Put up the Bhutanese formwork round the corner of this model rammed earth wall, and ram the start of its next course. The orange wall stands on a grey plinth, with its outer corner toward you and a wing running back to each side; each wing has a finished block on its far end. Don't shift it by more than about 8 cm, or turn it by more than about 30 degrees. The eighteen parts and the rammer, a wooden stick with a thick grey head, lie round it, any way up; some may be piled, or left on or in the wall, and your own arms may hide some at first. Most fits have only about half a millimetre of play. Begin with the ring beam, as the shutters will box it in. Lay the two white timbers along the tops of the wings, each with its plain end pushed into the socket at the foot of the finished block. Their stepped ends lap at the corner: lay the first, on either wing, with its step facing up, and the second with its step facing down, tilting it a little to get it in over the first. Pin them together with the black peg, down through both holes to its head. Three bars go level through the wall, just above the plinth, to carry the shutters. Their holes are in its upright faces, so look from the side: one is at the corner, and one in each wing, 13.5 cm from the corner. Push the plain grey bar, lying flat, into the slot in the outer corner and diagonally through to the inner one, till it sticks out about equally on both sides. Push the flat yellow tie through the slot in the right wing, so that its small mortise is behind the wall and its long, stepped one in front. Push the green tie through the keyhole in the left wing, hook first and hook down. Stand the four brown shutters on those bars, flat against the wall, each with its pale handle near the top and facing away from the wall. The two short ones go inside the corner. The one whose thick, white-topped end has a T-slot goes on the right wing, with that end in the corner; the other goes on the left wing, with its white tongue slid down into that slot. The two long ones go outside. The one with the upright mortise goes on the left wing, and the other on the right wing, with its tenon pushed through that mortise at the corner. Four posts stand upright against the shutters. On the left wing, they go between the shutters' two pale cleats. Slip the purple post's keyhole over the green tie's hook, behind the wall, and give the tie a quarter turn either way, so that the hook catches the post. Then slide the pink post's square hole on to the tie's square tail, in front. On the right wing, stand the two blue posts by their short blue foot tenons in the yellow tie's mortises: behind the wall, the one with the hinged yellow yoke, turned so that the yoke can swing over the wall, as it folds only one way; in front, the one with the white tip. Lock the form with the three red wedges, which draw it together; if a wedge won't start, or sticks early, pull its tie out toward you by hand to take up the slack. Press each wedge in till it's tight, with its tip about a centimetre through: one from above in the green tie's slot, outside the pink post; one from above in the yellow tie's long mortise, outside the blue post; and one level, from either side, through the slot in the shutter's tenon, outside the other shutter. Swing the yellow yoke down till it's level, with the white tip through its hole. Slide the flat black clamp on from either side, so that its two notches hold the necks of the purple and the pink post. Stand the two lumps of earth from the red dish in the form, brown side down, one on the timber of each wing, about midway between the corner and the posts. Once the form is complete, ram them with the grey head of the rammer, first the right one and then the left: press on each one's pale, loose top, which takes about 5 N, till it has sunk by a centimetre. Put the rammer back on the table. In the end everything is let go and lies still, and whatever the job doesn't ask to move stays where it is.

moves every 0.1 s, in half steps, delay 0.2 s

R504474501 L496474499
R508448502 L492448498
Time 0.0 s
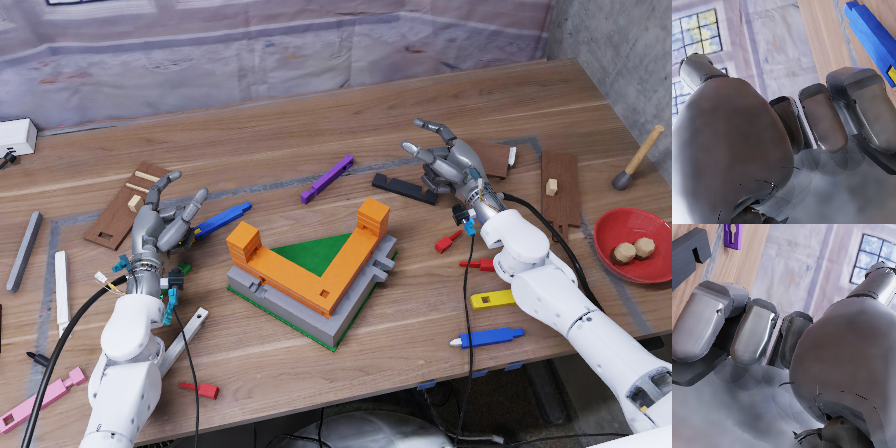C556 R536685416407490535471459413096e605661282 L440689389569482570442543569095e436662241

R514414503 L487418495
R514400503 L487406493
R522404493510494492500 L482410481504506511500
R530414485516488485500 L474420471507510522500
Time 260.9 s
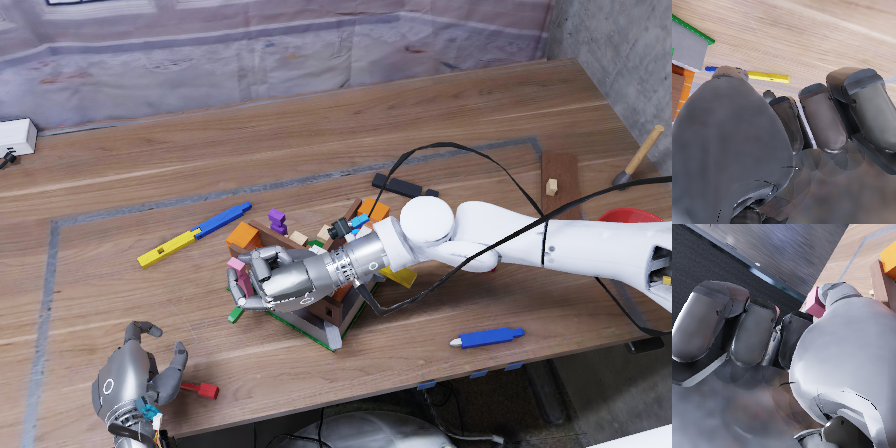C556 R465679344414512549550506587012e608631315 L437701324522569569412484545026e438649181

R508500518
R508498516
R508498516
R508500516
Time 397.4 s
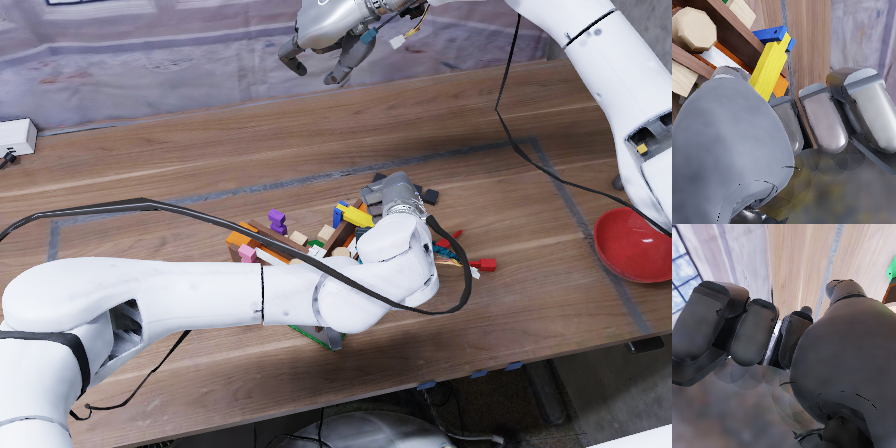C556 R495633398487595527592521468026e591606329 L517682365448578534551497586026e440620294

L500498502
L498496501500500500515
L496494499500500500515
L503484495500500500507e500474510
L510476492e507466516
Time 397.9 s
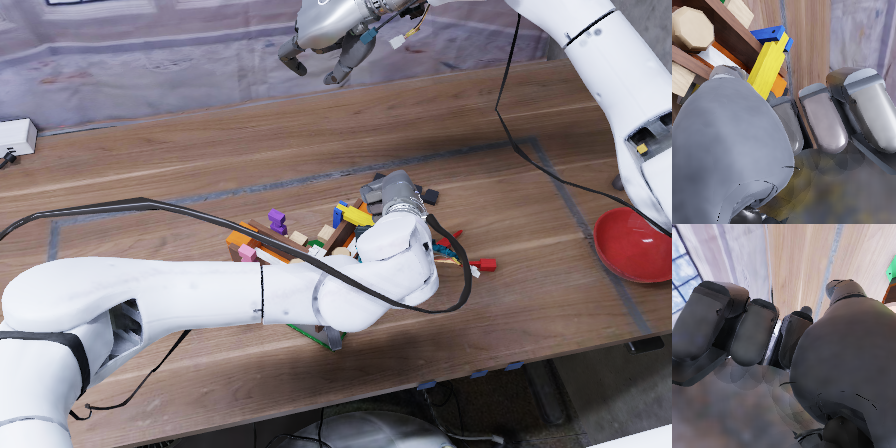C556 R495633398487595527592521468026e591606329 L517682365448578534551496586035e440619294

L520464492
L523462489
L526462486
L526462487e518458521
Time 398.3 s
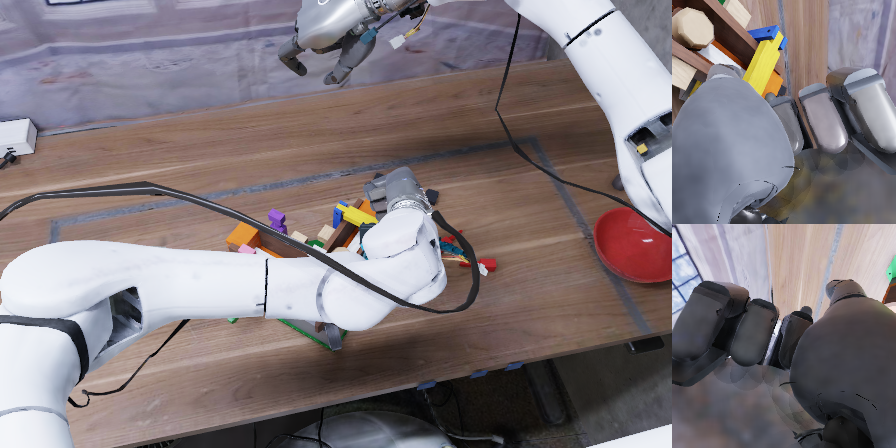C556 R495633398487595527592521468026e591606329 L519678363447578534550497586038e441615296

L518474494e513464515
L508482502
L502496500
hold
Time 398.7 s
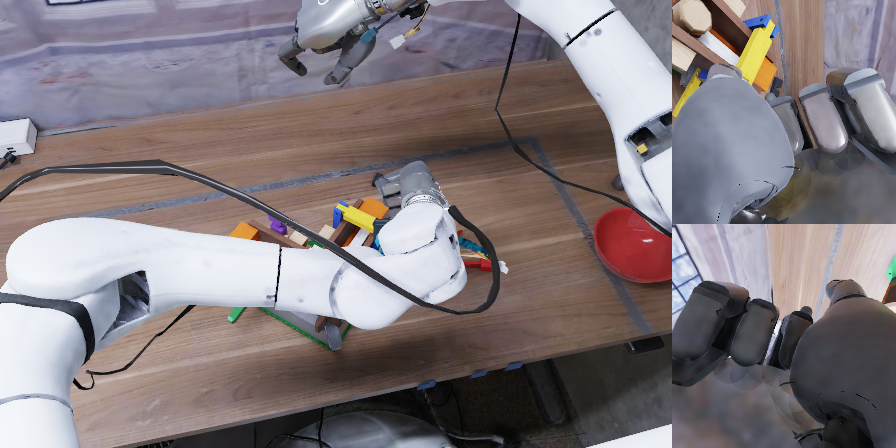C556 R495633398487595527592521468026e592606329 L522672361448578534551496586038e443610299

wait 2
R501506496495502505500 L521496497500502490500
R502512490489504512500 L541494493500506482500
R507524487484508517500 L556496488500508475485
R511532486481510520500 L562498488499506471485e501512496
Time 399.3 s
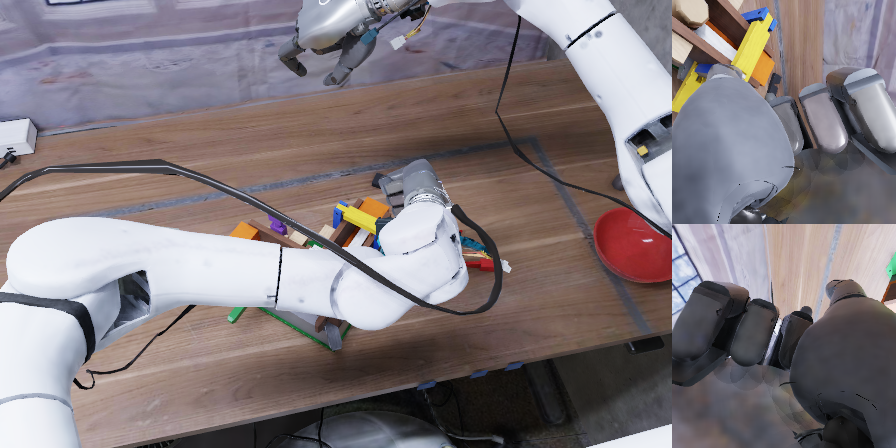C556 R495633398485596525592523467026e593608328 L525672361452580535552494585038e444610299

R518542484476514523500 L566498489500506465493e499516494
R522546485476516523500 L566492491502506464500
R530550485477516521500 L556492490502504464500
R534548485476516523500 L549492493500502463500
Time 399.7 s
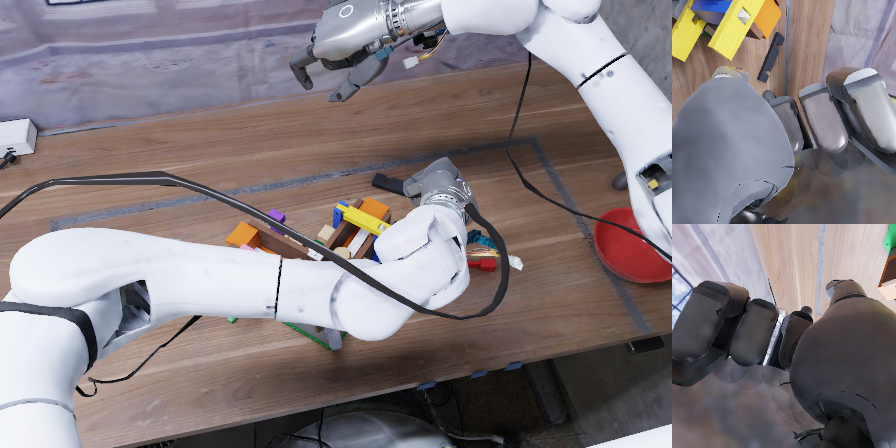C556 R497639395472595513584531456026e599617324 L538670360472588538553481582026e443614297

R542550489477520521500 L537488498502498464500
R548552489477522519500 L529486501504496464500
R552552488477522519500 L514488503504494464500
R556552488479522518500 L503490505504492466500
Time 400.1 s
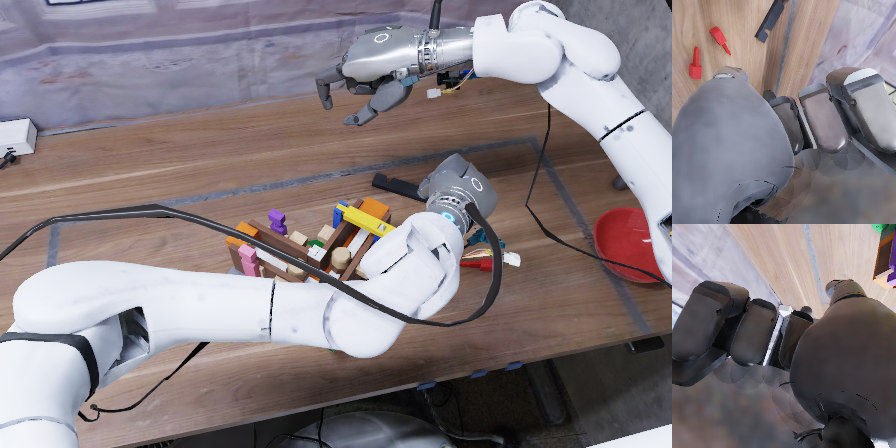C556 R504648393458591502572535440026e608628316 L548666360496591542547465581026e441622293

R539536493488514509500 L495498503503494480500
R541534491488514507500 L487500501504492482500
R547532491485518513500 L480492508505490477500
R551540491486516509500 L478498505505490479500
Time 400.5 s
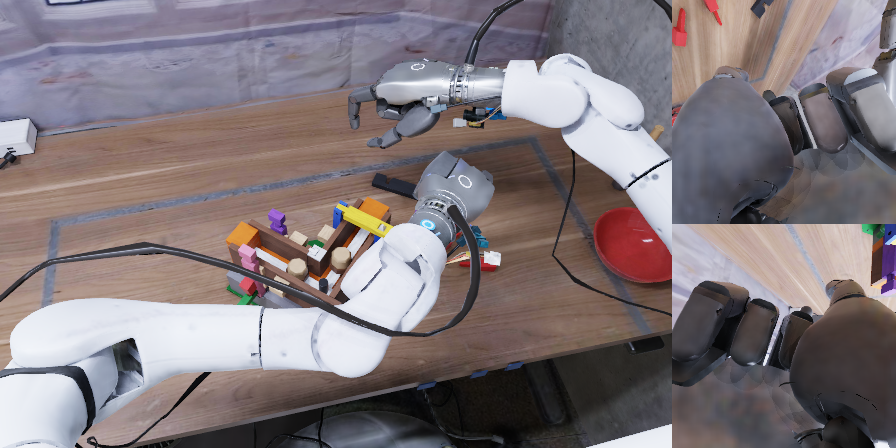C556 R514657392449586498560533427026e617635306 L549663361512588546536453581026e438630288

R550540489488516507500 L468504505505488481500
R554536488488518509500 L460506503507488481500
R559542487486518507500 L454508504507486481500
R559542485486518505500 L443514497508484485500
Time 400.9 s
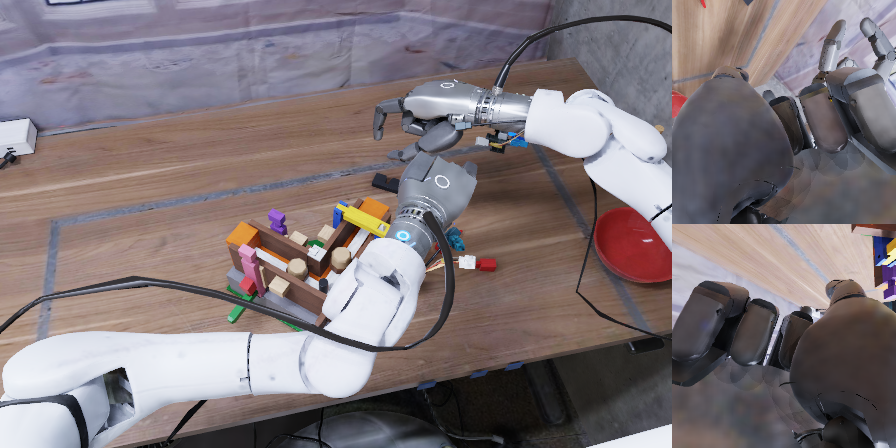C556 R524663390443582497548530417026e624638297 L545661363522583552523444580026e435636281

R561538485488520506500 L434518493509484488500
R563540484488520506500 L430524490507484487500
R538526488491510502500 L457522492502490492500e487530452
R538526486491510502500 L456522488503490495500e487528450
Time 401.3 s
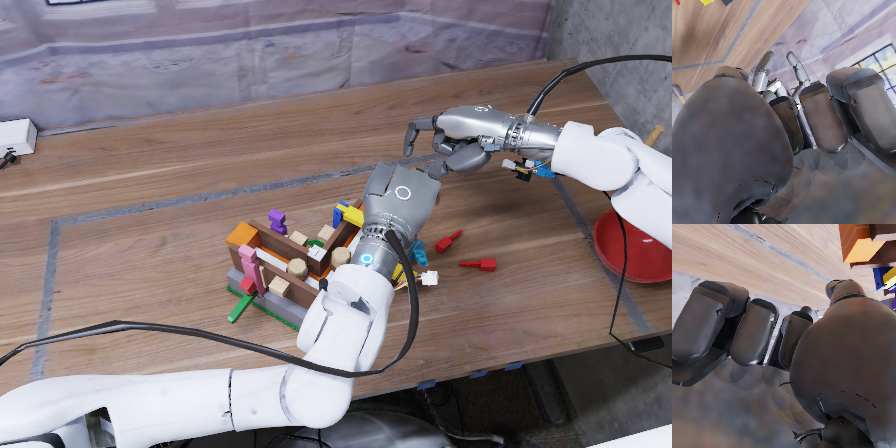C556 R536671388439579498534525409026e631639287 L534661363525576560508436577026e431642272

R551526485493516504500 L441520482507486496500
R566540483489518502500 L425530478507484496500
R539526484492510500500 L457524484503490497500
R538522486494510501500 L456526479502492500500e490520446
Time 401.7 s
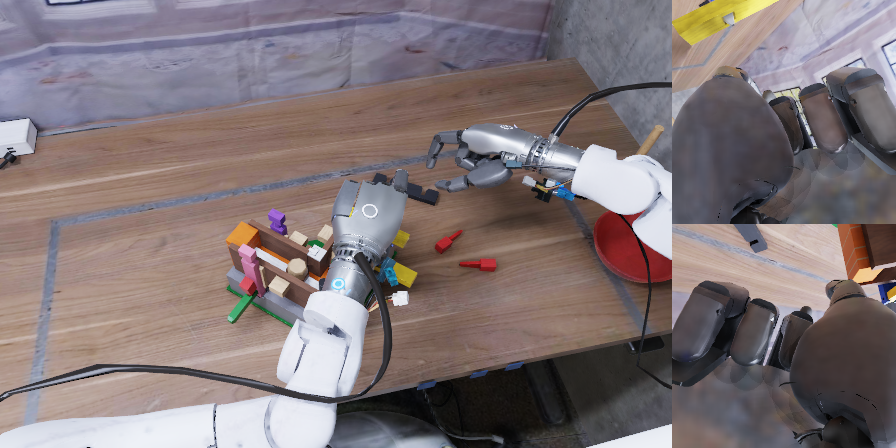C556 R546677386437577500525520405026e636638279 L523663361522571567499432573026e427647262

R549522483494514501500 L445520473508490500500e485520433
R565536478490518500500 L430534465506486499500
R539522484494510501500 L456530475500492500500
R539522482494510499500 L461524472501494502500
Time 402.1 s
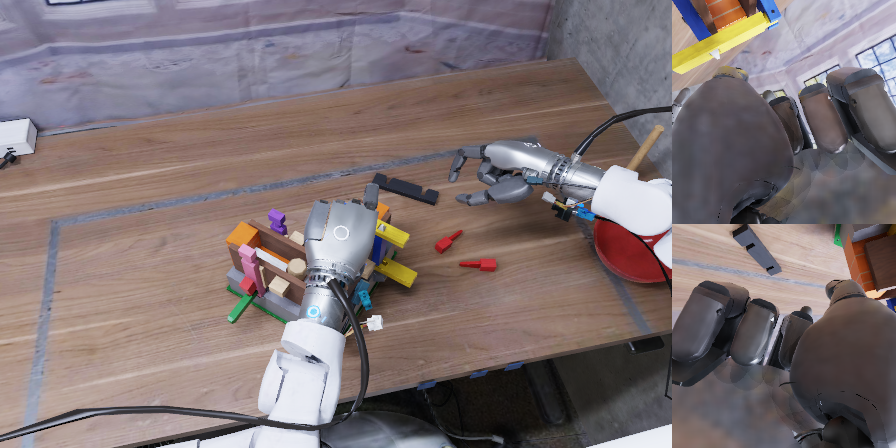C556 R555682383437577501516515402026e640637272 L513666357518567572493428569026e424650252

R550524481494514499500 L450516466507492504500e488508438
R562534473490516498500 L439528455507490506500e487510423
R538522480494508499500 L460530468501492504500
R537520482494510499500 L463528465501494504500
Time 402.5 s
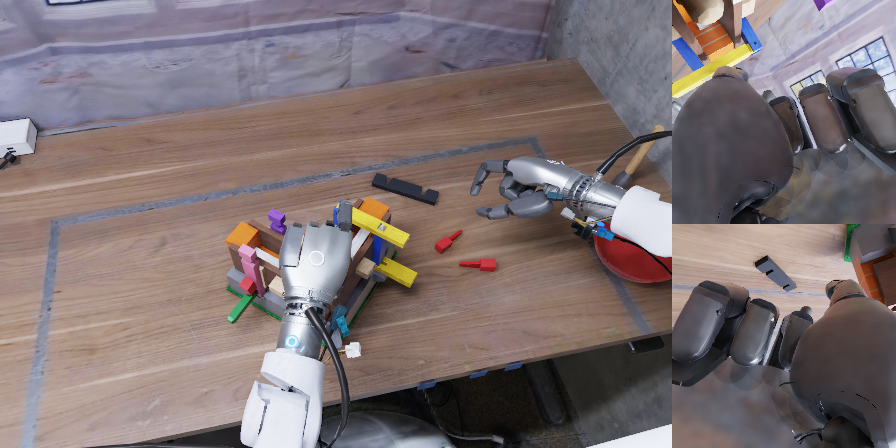C556 R565687380437578504507510401026e644635265 L504669352513564576491425565026e421651243

R548526478495514497500 L455520457504494507500
R558534470491516496500 L446528448504494509500
R534522479494508499500 L469522464501496504500e496500446
R526520484496506499500 L475522467501496504500e501502445
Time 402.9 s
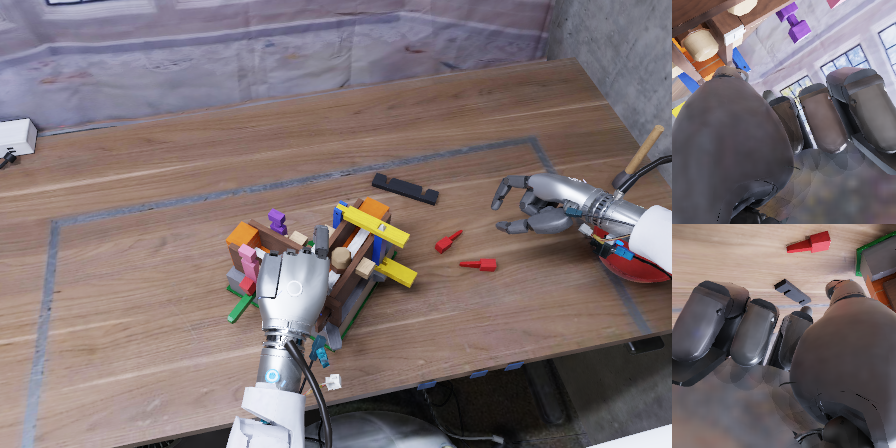C556 R574692376439579505499506400026e646633258 L495672345507561579491422562026e419651233

R526522484497508497500 L473520465503496507500
R531526483495510497500 L474526463500498508500
R520520484496506499500 L476518470501498506500
R515512489 L485514478e500496465
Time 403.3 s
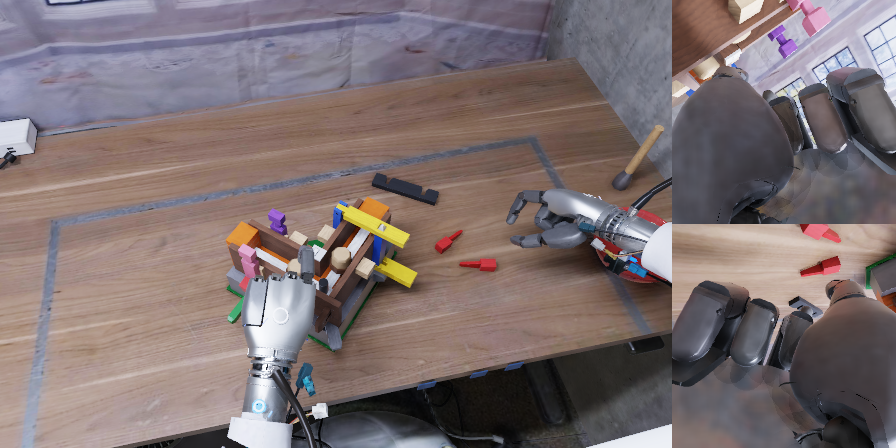C556 R580697372441581506493502400026e647632253 L490675338503559580493420560025e418650225

R510514492499504498500 L490512481501500502500e504500466
R509516496 L490516483
R501516494 L489518485499500504500
R501514496 L491514488
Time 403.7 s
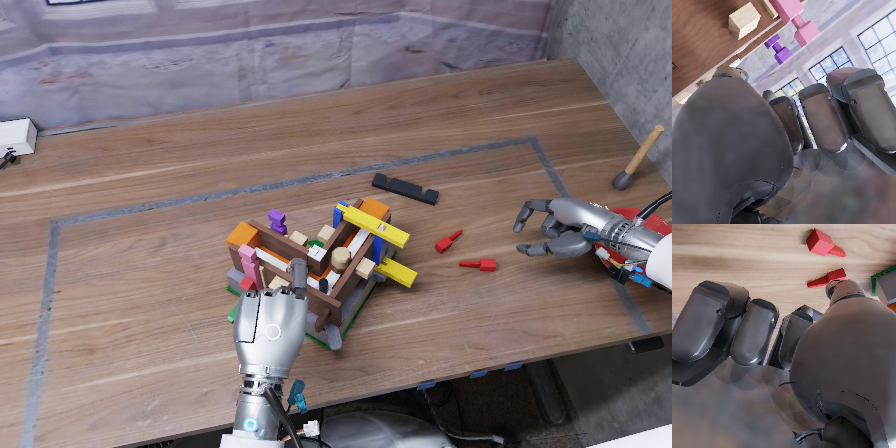C556 R583700370443582506490501401026e647632250 L487677334501558581494419558025e418649220

R505516497498502500500 L491512488501500504500e504500476
R505516497 L491514488e506502473
R502512499 L493514488
R502506499 L497508493
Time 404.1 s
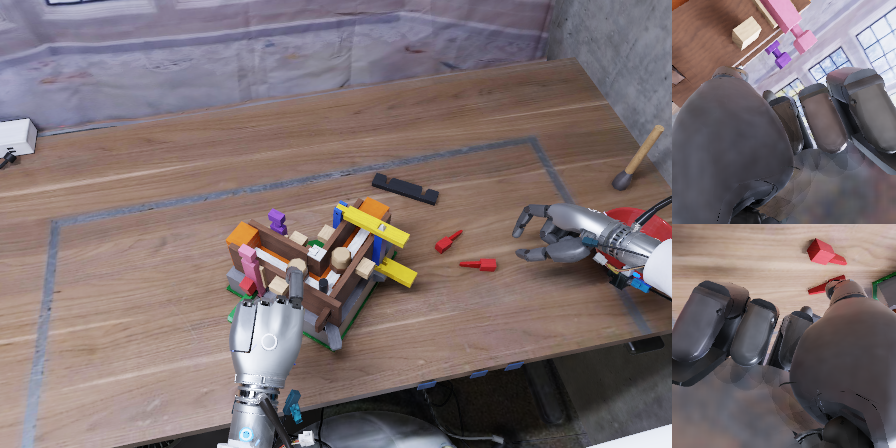C556 R583702369443582506490500401026e647633250 L486678332500558582496418558025e418649217

L499504498
hold
hold
hold
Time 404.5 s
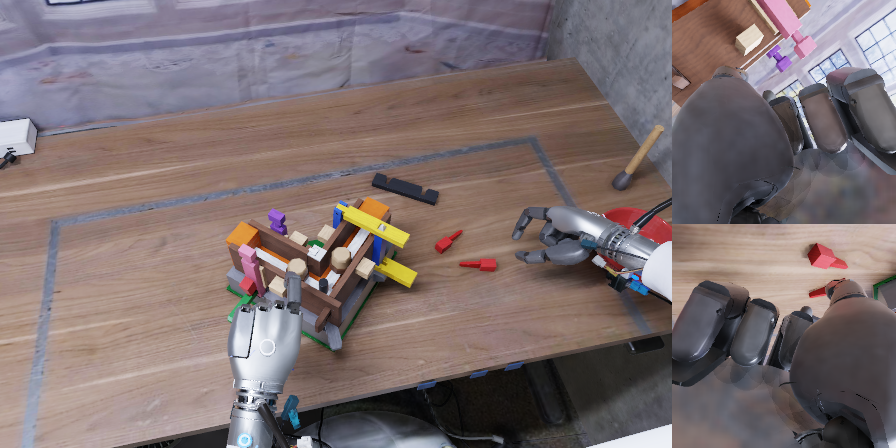C556 R583703369443582506489500401026e646634250 L485680331500558582496419558025e418649215

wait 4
R491526502
R481550504
R473564500
R471562501
R477550503
R481540502
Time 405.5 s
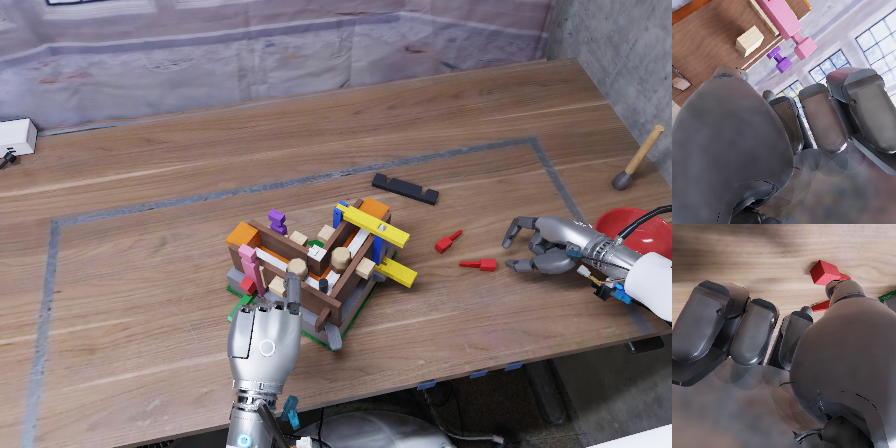C556 R580713370443582507489500401026e644638252 L485680331500558581496419558025e418649215

R485530503
R485528503
R487516503498498500493
R491506502498498500493
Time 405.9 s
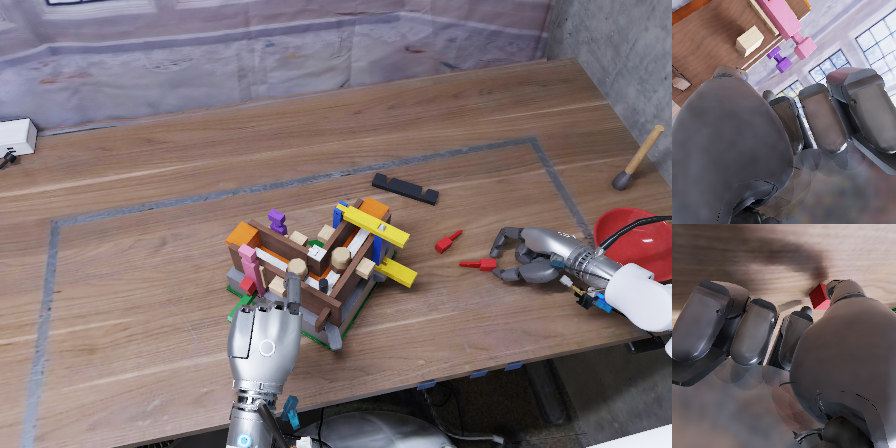C556 R577721370443582506489500401026e641642254 L485680331500558581496419558025e418649215

R496502499500500500480
R499502498500500500482
R499480496500500500487
R499456496498500500487
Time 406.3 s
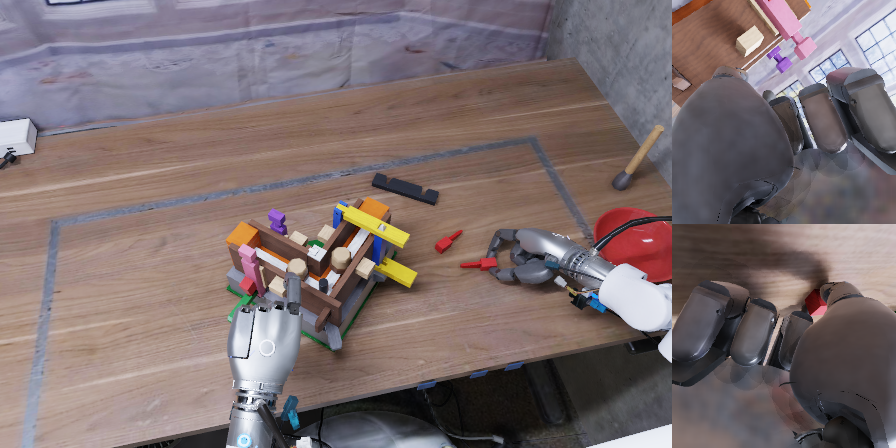C556 R576722370443582506489500401016e640643255 L485680331500558581496419558025e418649215

R498440500500500500487
R495438503
R496464499
R496484499
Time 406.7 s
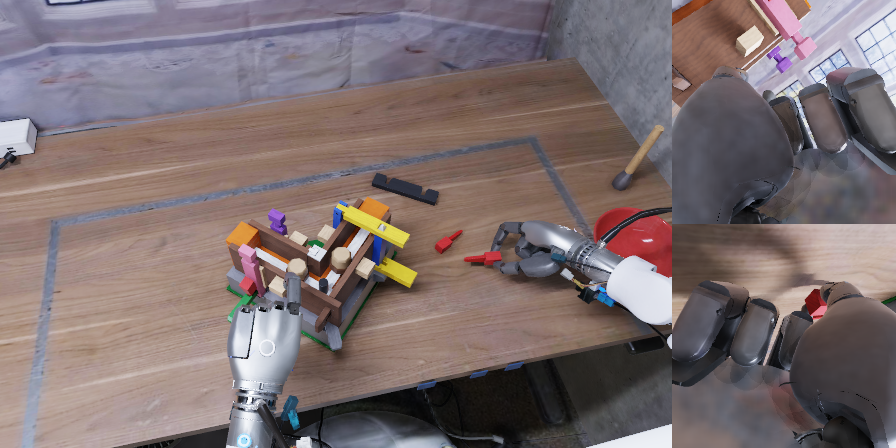C556 R576714370443582506489499401016e642640253 L485680331500558581496419558025e418649215

R497498497
R496498499
R496498499
R496498499
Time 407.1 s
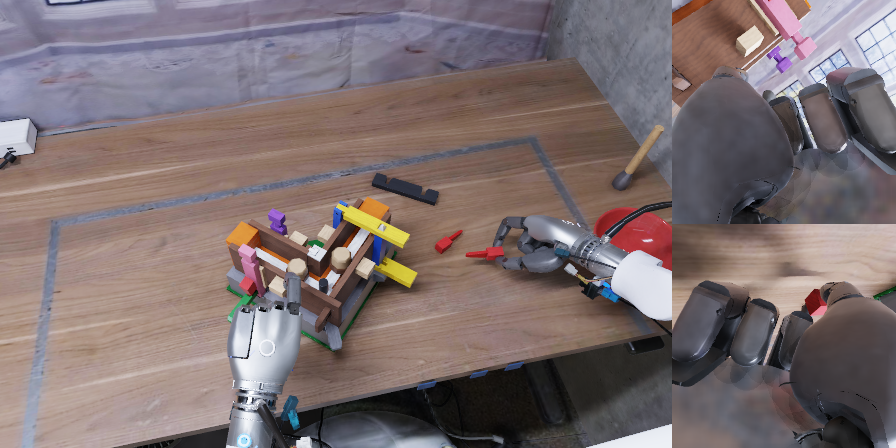C556 R576711370443582506489500401016e643639253 L485680331500558581496419558025e418649215

R496498499
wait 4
R494482492498504508490
R487464485497510514490
R480462473495516519490
R473464465494520525490
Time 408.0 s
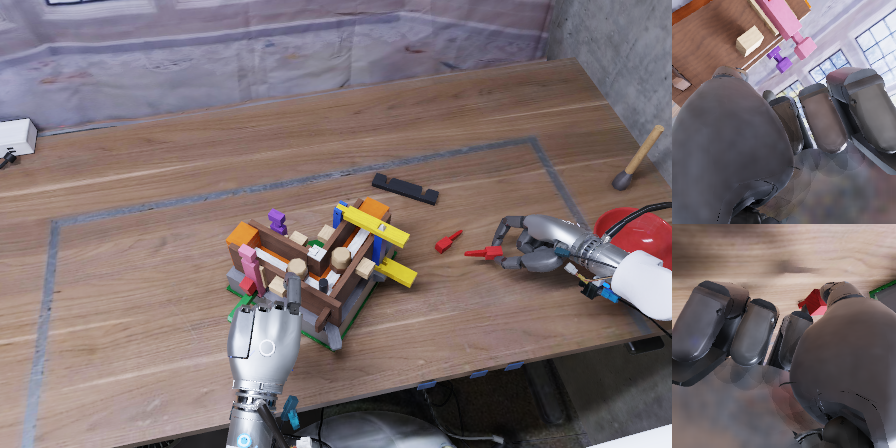C556 R575709369440580506487498401016e643639251 L485680331500558581496419558025e418649215

R468470460491522529490
R468470460489522528490
R467472457487522530490
R467474457485522529490
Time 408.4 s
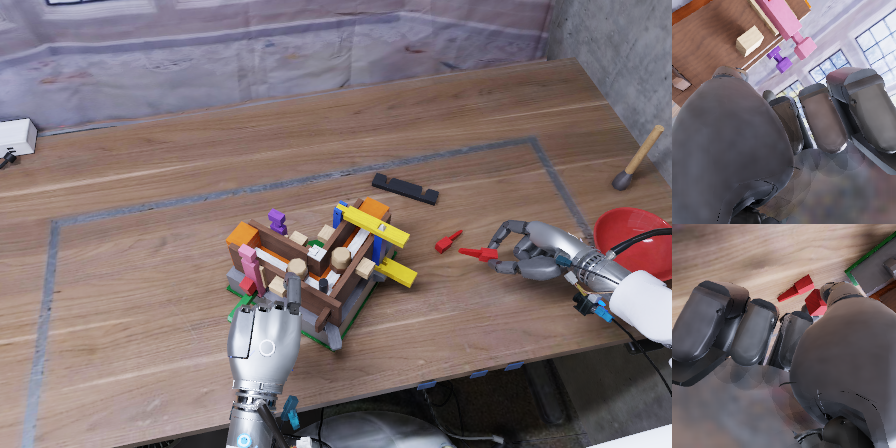C556 R569702362428569511474489404016e641641240 L485680331500558581496419558025e418649215

R465476457483522527490
R464476459481522526490
R463476458480520526490
R463478458478518526490
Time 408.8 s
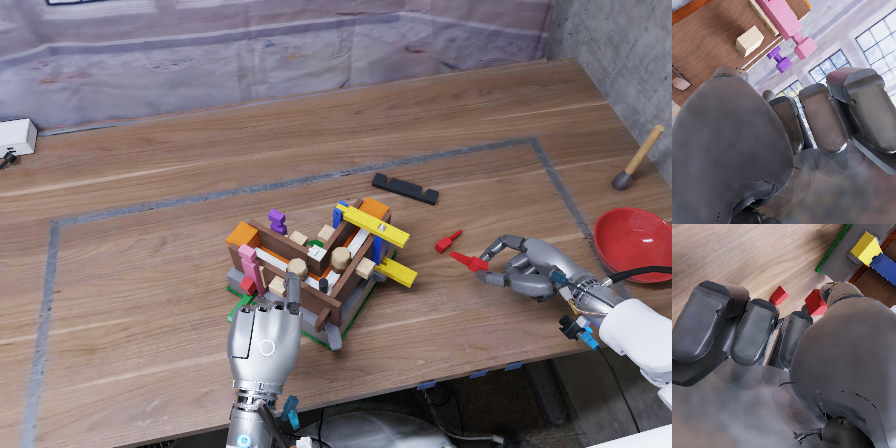C556 R562697354418555516463472411016e637644228 L485680331500558581496419558025e418649215

R461480458476516523490
R461482458472516522490e477510474
R459482457470514522490e477512482
R458482459471510520490
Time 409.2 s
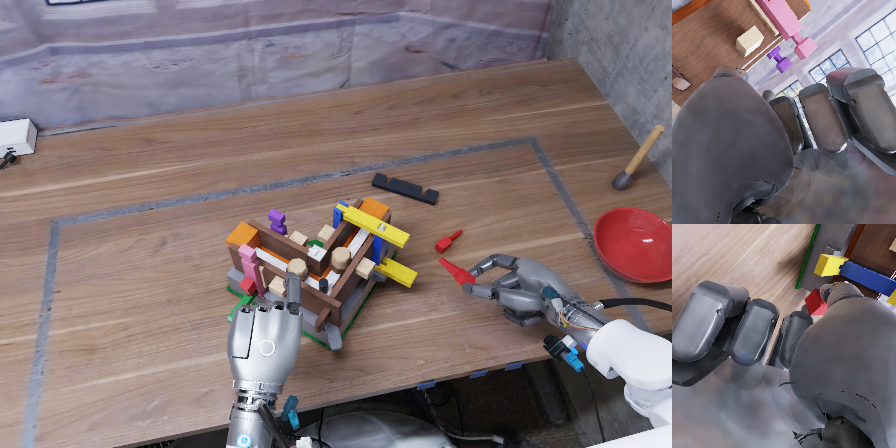C556 R555694345412544519459450423016e631647220 L485680331500558581496419558025e418649215

R459482464471508520490
R461480466471508518490
R460482468468506515490
R460484470468502515490
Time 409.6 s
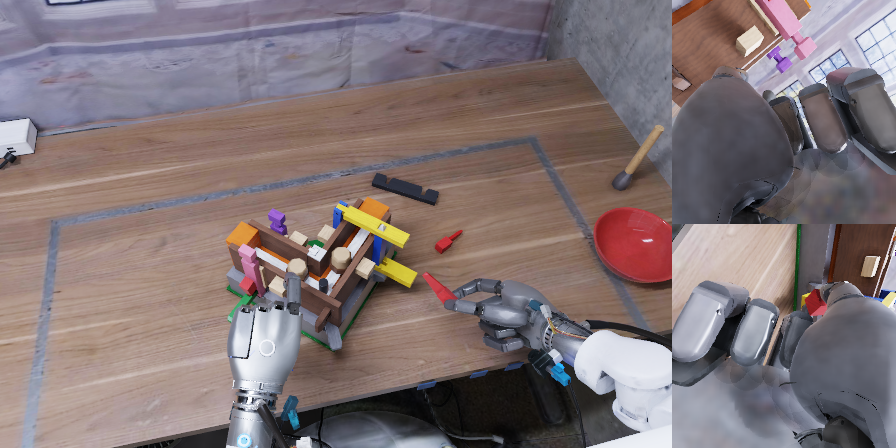C556 R546692336408535516463429441016e625651219 L485680331500558581496419558025e418649215

R461482474470500515490
R460488476468500513490
R458490478466496513490e508520580
R462498479465492510490e548498591
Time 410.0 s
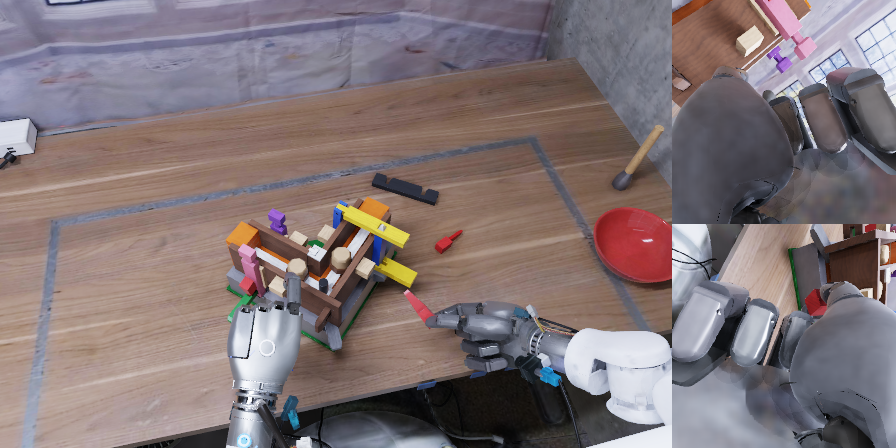C556 R537690327404528508471412461016e615660225 L485680331500558581496419558025e418649215

R463508475461488509490e549490598
R457510472458486511490e554480603
R454514477459484509490e555470609
R459520484466484506490
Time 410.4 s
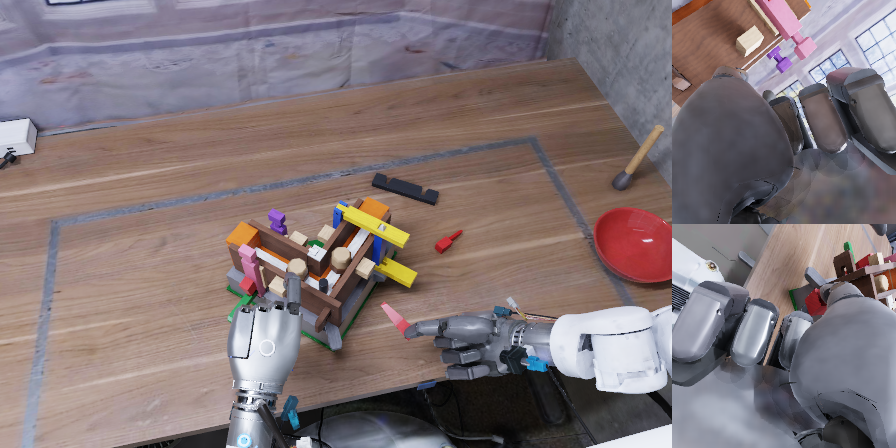C556 R528689321402520496481404481016e619661240 L485680331500558581496419558025e418649215

R475516494481490504490
R477516503485492503490e524472563
R474516504483490502490e526466572
R478518505485490501490
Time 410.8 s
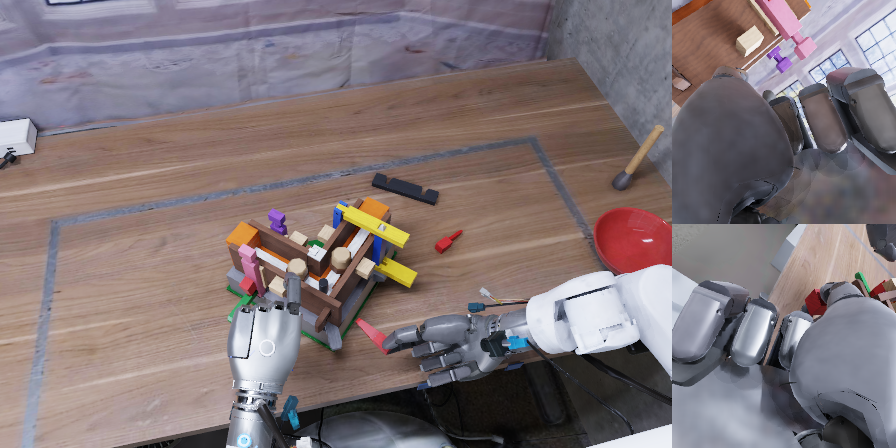C556 R520691318402513483487401499016e626657256 L485680331500558581496419558025e418649215

R486512505491494502490
R490510508e515476534
R491510512496498499490e520470536
R495514513
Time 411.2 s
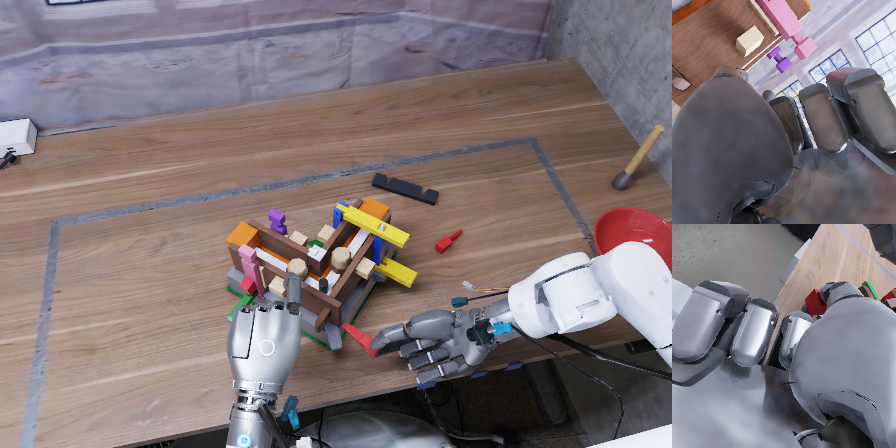C556 R516693318403509477489401507016e628653267 L485680331500558581496419558025e418649215

R491510512498498501490
R491510512e504484526
R493510513496500501490e509478531
R497510512
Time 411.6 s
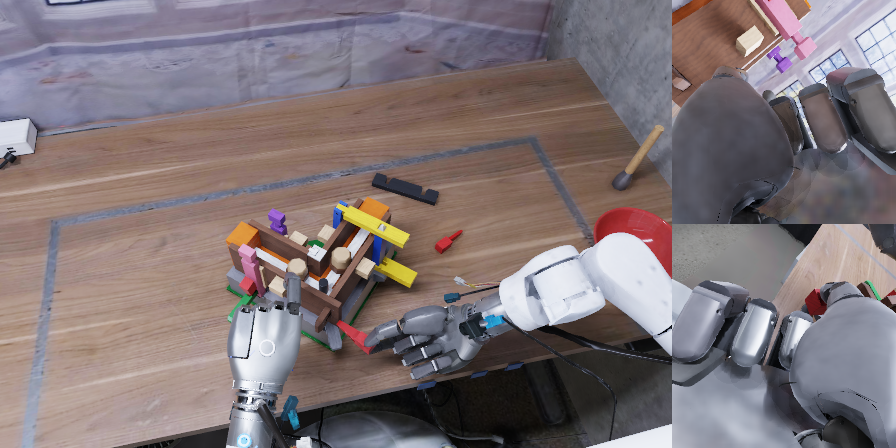C556 R514694320404508475489401508016e629650272 L485680331500558581496419558025e418649215

R498506508
R501504504
R501502504
R501502504
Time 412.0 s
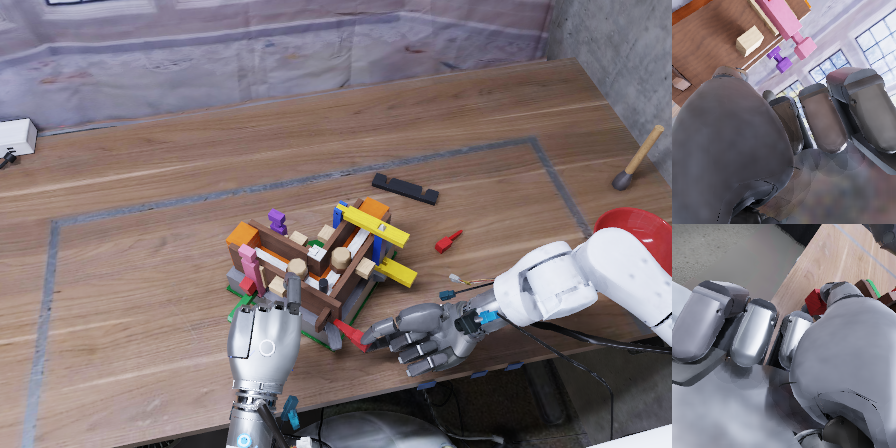C556 R513695321404508474489401509016e630647275 L485680331500558581496419558025e418649215

R501502504
R501502504
hold
hold
hold
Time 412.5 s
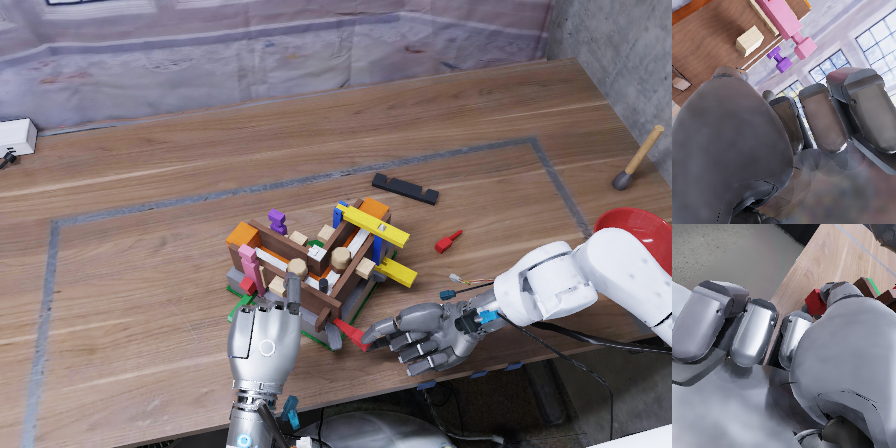C556 R514695321404508474489401510016e630647275 L485680331500558581496419558025e418649215

hold
R495500505
R490498508
R488500507
R488500507e501488521
R493500504e506484520
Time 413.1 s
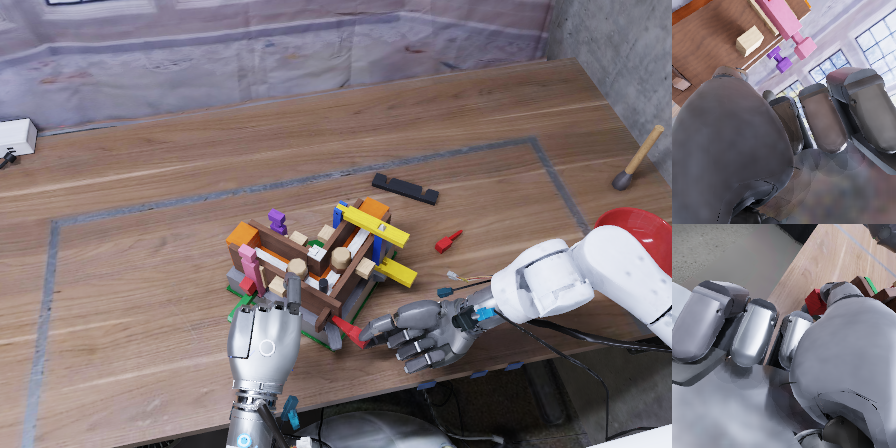C556 R512695322404508474489401509016e630647277 L485680331500558581496419558025e418649215

R495502505
R490502506
R492500506
hold
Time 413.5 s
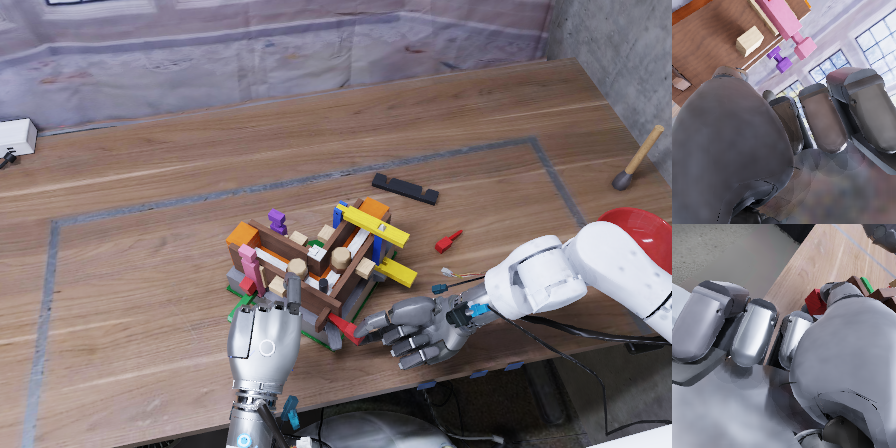C556 R511695324404508474489401510015e630646279 L485680331500558581496419558025e418649215

Re504492507
Re505492505
hold
hold
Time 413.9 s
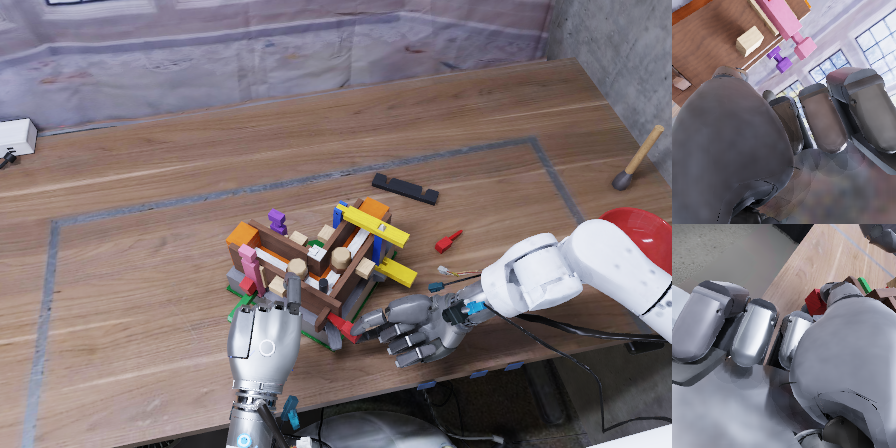C556 R510695324404508474489401510015e629646280 L485680331500558581496419558025e418649215

hold
R495500505
R488502507
R488500507
R488500507500500500490
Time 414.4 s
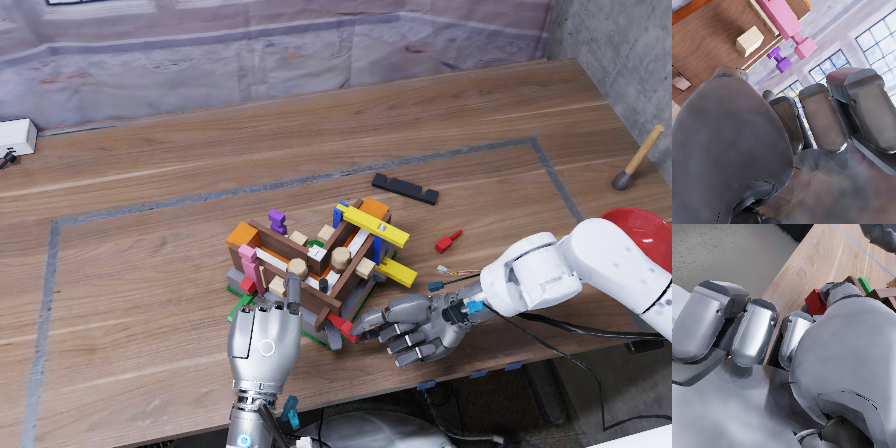C556 R509695325404508474489401509015e629646281 L485680331500558581496419558025e418649215

R488500507
R488500509e494494517
R488500509e496494518
R488502507
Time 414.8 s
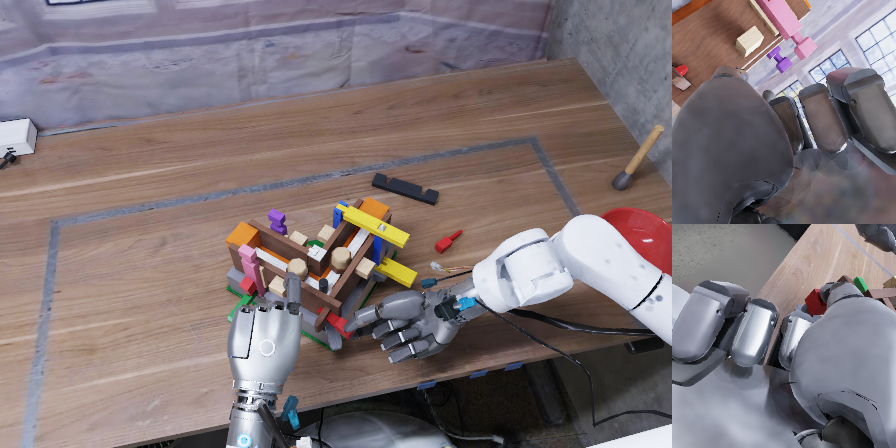C556 R507695326404509474489401509015e627646283 L485680331500558581496419558025e418649215

R490500506
R492500506
R497500505
R497500505
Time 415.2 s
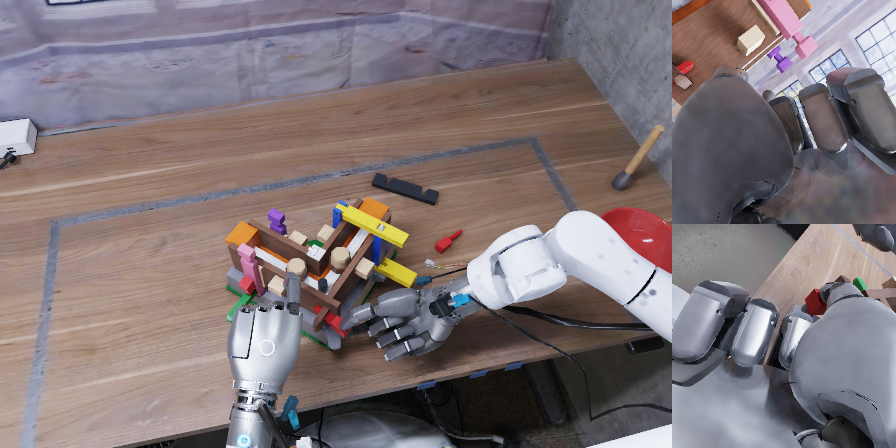C556 R506695326404509473488401509015e626646285 L485680331500558581496419558025e418649215

R497500505
R497500505
R497500505
R497500505
R497500505
R497500505
R497500505
R497500505
R497500505
R497500503500500502514
R500500502
R500500502502502500507
hold
R499500496
